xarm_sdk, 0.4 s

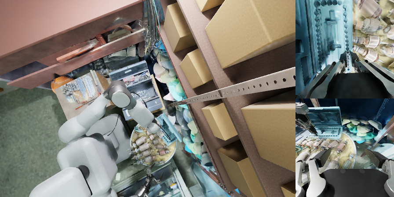R 300 -323 133, 79 22 -58, 25 -97 -3, 100. L 424 -57 53, 5 -23 -97, -98 -22 0, 10. Camera 427 138 1230, 3 7 -100, 90 -44 0
right.set_servo_cartesian([299.7, -323.1, 133.4, -176.9, -54.8, 11.9])
right.set_gripper_position(850)
left.set_servo_cartesian([423.5, -57.1, 52.7, 180.0, -13.8, -77.5])
left.set_gripper_position(85)

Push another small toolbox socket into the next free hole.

left.set_servo_cartesian([424.4, -59.0, 48.1, 180.1, -13.6, -77.6])
left.set_gripper_position(0)
